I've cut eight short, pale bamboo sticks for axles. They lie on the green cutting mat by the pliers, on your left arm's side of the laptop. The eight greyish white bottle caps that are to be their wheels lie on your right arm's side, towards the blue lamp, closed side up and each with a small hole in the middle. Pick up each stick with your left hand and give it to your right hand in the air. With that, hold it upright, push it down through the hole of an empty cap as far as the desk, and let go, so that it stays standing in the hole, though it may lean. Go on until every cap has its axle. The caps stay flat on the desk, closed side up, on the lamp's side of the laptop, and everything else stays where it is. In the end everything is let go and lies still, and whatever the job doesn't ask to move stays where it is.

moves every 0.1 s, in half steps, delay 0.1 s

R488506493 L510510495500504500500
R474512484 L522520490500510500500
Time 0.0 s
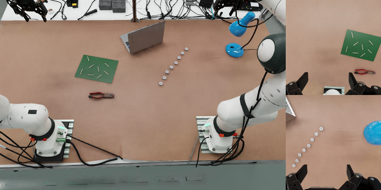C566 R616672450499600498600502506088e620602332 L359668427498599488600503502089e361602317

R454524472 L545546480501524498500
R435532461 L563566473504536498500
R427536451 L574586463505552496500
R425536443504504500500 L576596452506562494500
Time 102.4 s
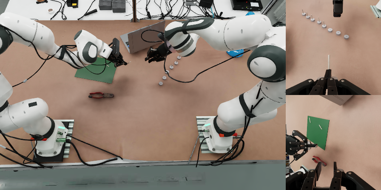C566 R504722405431572497572569505031e606604334 L480736410569572500502498400002e358623358

R440536522500508504500 L571482499502504492498
R462534528497510505500 L547486503
R473526528497510505500 L532490505
R481520528500508504500 L519492507
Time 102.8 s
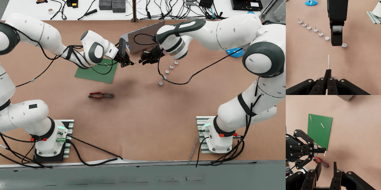C566 R499725405430572496572570503031e604606339 L487734409570571500500500400002e361625360

R484514526501508503500 L514494508
R487510522502508504500 L512494507
R488510521502506504500 L515494507
R489512519501506503500 L516494505
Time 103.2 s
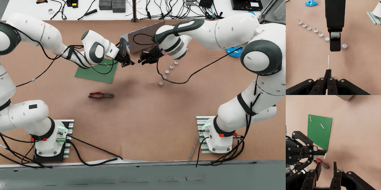C566 R498726406430572497572570503031e603607340 L487734410570571500500500400002e362625360

R489512522501506503500 L517494503
R489512519501506503500 L517496503
R490512517 L514496504
R490512513 L514496504
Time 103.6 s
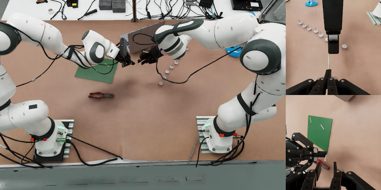C566 R497726406430572497572570502031e603608341 L488734409570571500500500400002e362625360

R490510513 L514494504
R490510513 L516494505
R492510514 L514494504
R492510514 L514496504
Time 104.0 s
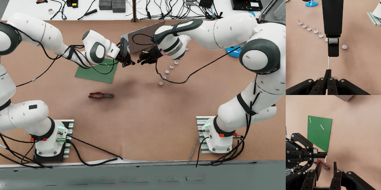C566 R497727406430572497572570501031e603608342 L489734409570571500500500400002e363625360

R492510514 L512498503
R492510514 L512498503
R492510514 L512498503
R492510514 L511496505
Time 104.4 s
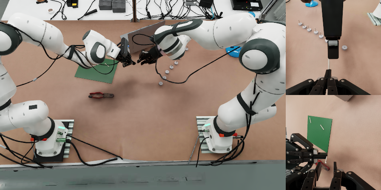C566 R497727407430571498571570501031e603608343 L489734409570571500500500400002e363625360

R491510511 L510496503
R493508508 L510496503
R495504504 L510498503
L511498502
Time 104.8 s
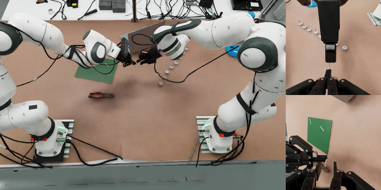C566 R495729408429571498571571501031e602609344 L490733410570571500501500400002e363625360

L511498502
L508498502
L504500500
hold
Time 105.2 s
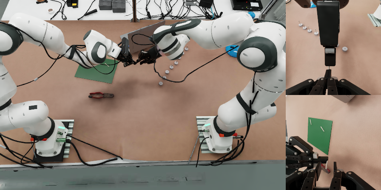C566 R495729408429571499571571501031e602610345 L491733410571571500501500400002e364626361

hold
hold
hold
hold
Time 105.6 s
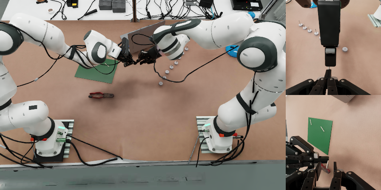C566 R495729408429571499571571501031e602610345 L491733410571570500501499400002e364626361

hold
R501500498500500500468
R501500498500500500468
R501500498500500500470
R501500498500500500487
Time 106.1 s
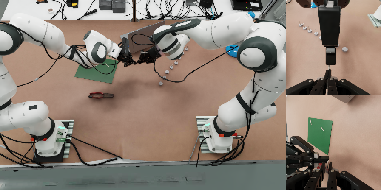C566 R495729408429571499571571501003e602610345 L491733410571570500501499400002e364626361

hold
hold
L498500499500500500519
L498498499500500500519
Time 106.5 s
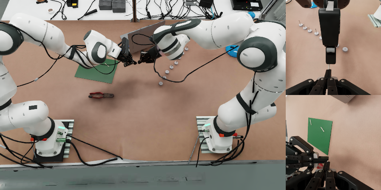C566 R495729408429571499571571501003e602610345 L491733410571570500501499400003e364626361

L498498499500500500519
L498498499502500501505
R514488499 L487488499
R525478501 L475476499
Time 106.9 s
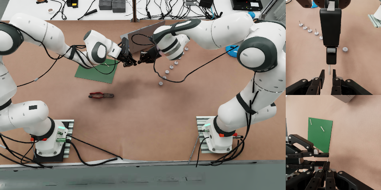C566 R495728408429571499571571501003e602609344 L491733410571570500502499400022e363626361

R558470505500498488496 L441474509504508509500
R588466505500498477496 L406478516507516519500
R619480504498500461496 L376498523513530533500
R633492501499502452496 L360514530517540545500
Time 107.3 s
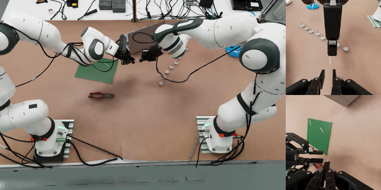C566 R501725411434575499575566503003e604607340 L484730413570572498497500400022e361623358

R637510499498502442496 L357530535521548557500
R635524498498502438496 L362536542525552562500
R631536500499504436496 L370540548527554563500
R624544503499504436496 L379542548527556563500
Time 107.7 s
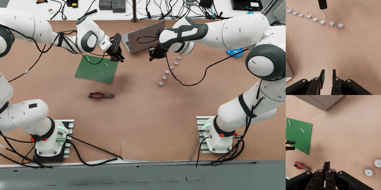C566 R521727412462592500592538503003e606604334 L463737419544589492469507405022e363619353

R619554504500504439496 L382548548525556562500
R615558507499504441496 L383554550524554561500
R606566511499504448496 L383560553521550557500
R598576513499504455496 L384566556520546552500
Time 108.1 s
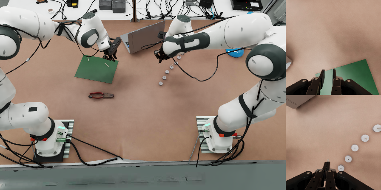C566 R535733413486599500599514503003e607604335 L449744425519598495447506416022e367619353

R584590516498502468496 L392576554514534539500
R577600516498502480496 L398586553508524529500
R562602514498502487496 L415590547503516518500
R551600512501502491496 L432590543501510510500
